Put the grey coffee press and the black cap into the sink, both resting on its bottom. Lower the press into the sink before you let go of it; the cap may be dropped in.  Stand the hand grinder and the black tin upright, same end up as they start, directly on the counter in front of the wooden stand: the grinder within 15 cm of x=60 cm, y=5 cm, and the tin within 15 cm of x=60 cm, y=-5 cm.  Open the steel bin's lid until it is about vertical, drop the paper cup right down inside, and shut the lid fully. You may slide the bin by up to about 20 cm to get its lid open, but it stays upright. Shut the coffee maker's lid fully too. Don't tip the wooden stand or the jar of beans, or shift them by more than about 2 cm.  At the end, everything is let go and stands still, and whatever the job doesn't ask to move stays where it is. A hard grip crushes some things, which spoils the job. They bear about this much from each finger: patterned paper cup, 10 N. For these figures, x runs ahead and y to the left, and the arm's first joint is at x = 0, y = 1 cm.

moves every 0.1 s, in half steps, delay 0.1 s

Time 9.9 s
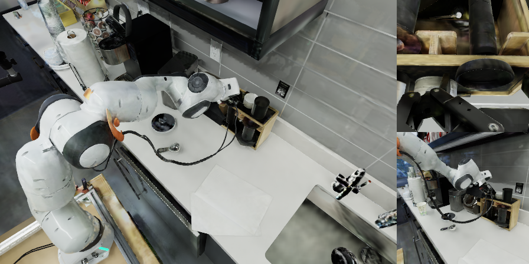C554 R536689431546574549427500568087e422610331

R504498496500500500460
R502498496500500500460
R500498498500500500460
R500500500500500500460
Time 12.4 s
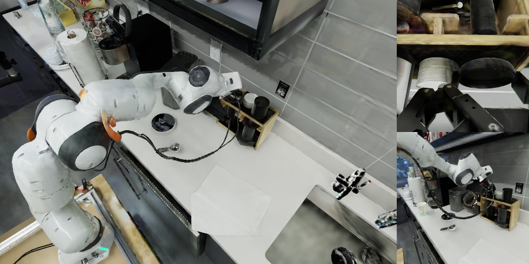C554 R537682431546574549427500568068e421609329

hold
hold
hold
hold
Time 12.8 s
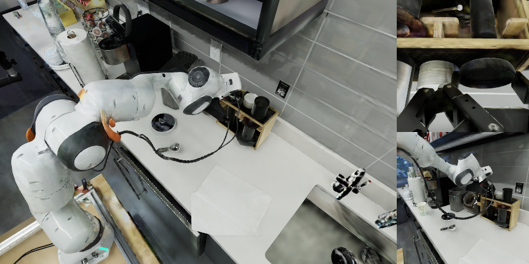C554 R536683430545575549427500568068e421609329

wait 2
R503498472500504502490
R504498442498508504490
R505498414495510506490
R500496424495508506490
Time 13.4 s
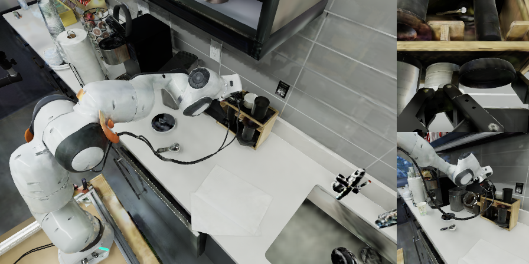C554 R537683428546575548428500569068e420609328

R497496419495508508490
R493498415495508510490
R494498405493510511490
R496498423495508510490
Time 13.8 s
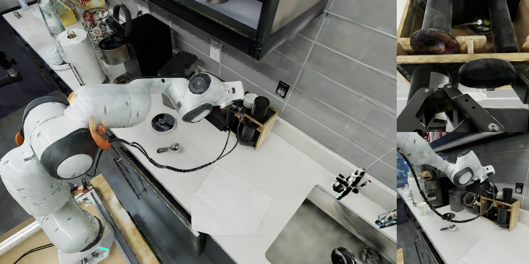C554 R538682416547577544431500572068e417606323

R497498421495508510490
R499502417495508508490
R502504408493510509490
R502504426495508508490
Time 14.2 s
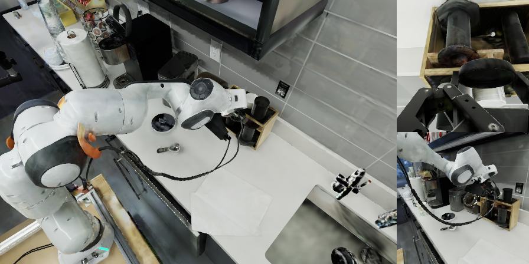C554 R538682404546580540435500576068e415603318

R506504424495508508490
R510508423495506506490
R515512413495508506490
R514510429495504506490
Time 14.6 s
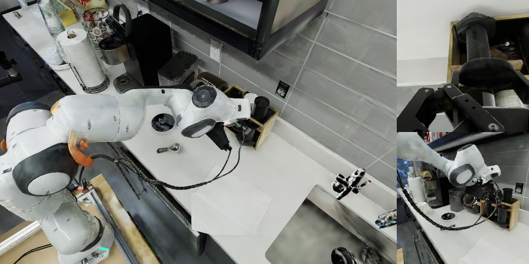C554 R540683390545582535439499579068e413602313

R518514430496502504490
R524516428496500504490
R531522421498500504490
R527518439
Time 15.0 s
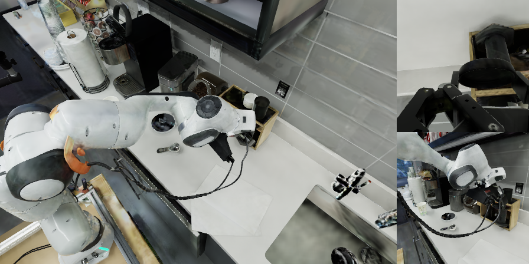C554 R543685380545583532442500582068e413601311

R533520441500498502490
R537524442500498502490
R545532437500500500490
R542530448
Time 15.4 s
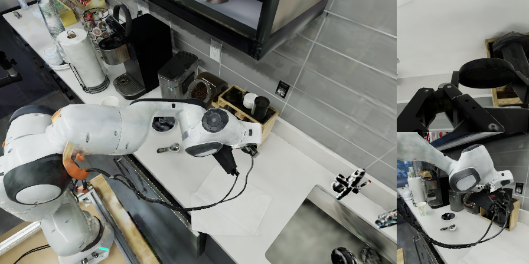C554 R547689367545584530444500583068e414601310

R546532447
R552534445500498500490
R559536436
R556528450500500498490
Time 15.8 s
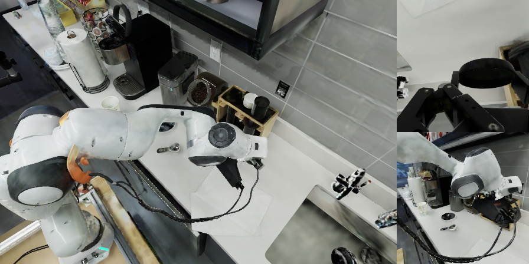C554 R550693359544585529445499584068e416602310

R560528448
R564528449500500498490
R569532439
R562526452
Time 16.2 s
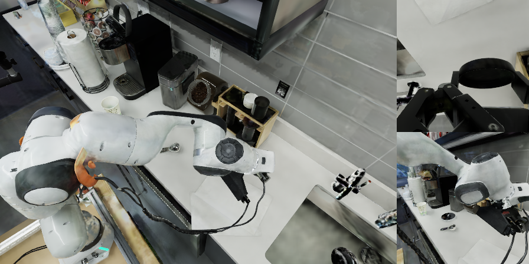C554 R556698348545585528447500585068e420604311

R564530449500498500490
R564530449
R569534439502500500490
R562528452
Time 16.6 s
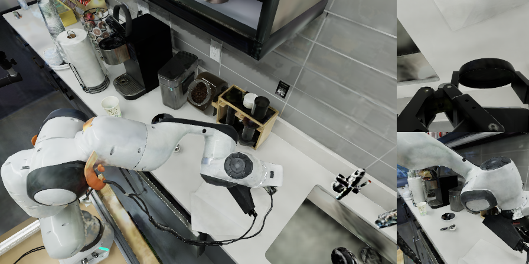C554 R562702338545585527449500586068e425606311

R564530451
R566532449502498498490
R569536441
R562530452
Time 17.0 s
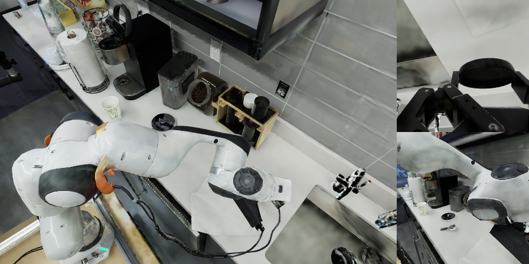C554 R567706328545586525451500587068e430609311

R564532451502498498490
R566534449
R571538443502498498490
R563532455
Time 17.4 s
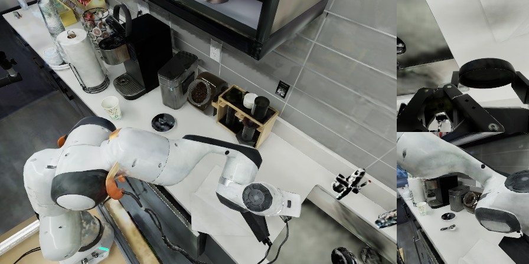C554 R572710319545586524452500588068e435612311

R565534453504498498490
R568536451
R573538444504498496490
R564534453
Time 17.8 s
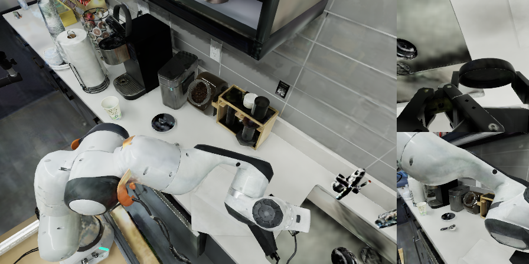C554 R578715309545586523454501589068e442616309

R566536451
R568536449504498496490
R573538442504498496490
R565534455506498497490
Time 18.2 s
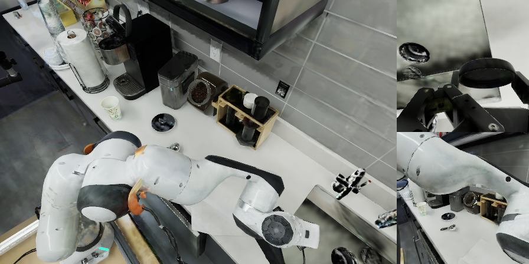C554 R584719299545587521456501590068e448621307

R568536451506498497490
R570538447506498497490
R573542440504498496490
R565536453505496494490
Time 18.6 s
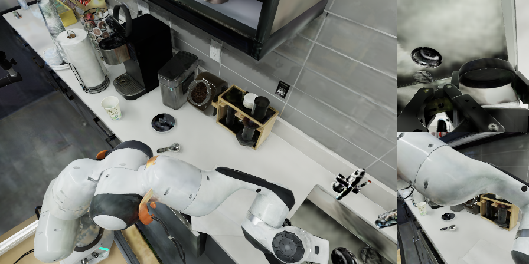C554 R589723289545587520458501591068e453627304

R565546453507496495490
R567554455507496495490
R568560451507496495490
R561552460507496495490
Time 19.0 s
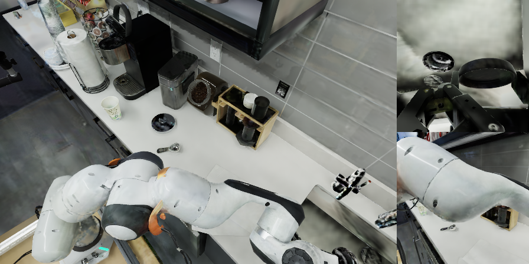C554 R594728282545587519459501591068e458633301

R553556476507496495490
R545556489507494495490
R540554498507494495490
R536548500507494495490
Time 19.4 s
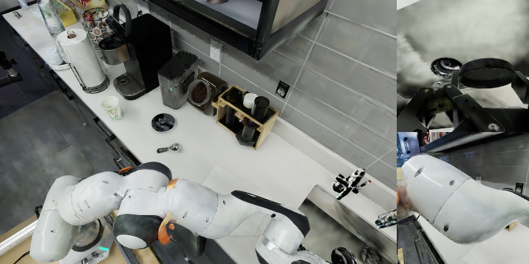C554 R598736275544588518460501592068e463642297

R534542500507494493490
R532534499507494493490
R530530499507494493490
R528526497507496493490
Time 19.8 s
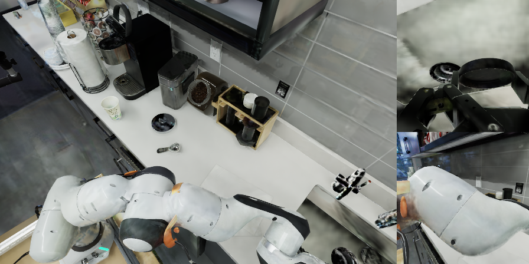C554 R600741275544588519459501591068e465647297

R528526499507496493490
R528526499507496493490
R526524501507496493490
R524518501507496493490
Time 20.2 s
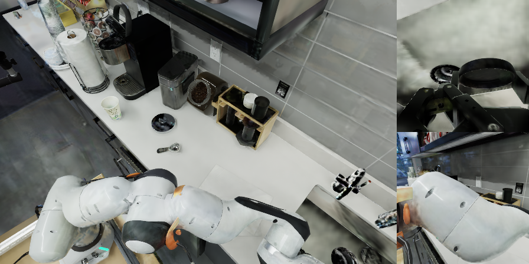C554 R601744274544588519459501591068e466649296

R524514501507496493490
R522510502507496493520
R522508502507496493520
R522510504507496493520
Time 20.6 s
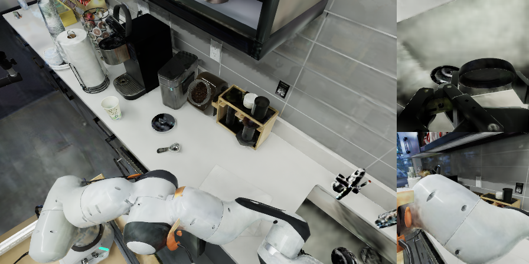C554 R601745274544588519459501591072e467650296

R518510500505496494513
R512508499502498496500
R508504501
R504500502
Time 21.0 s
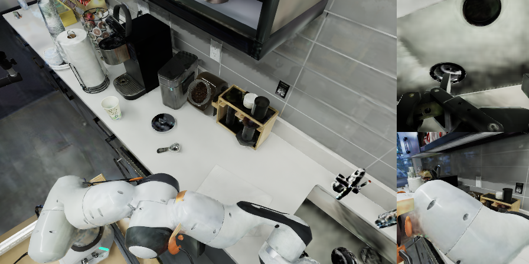C554 R603746274546586522458500591088e468652294

R502498504
R498498504
R496498502
R496500502
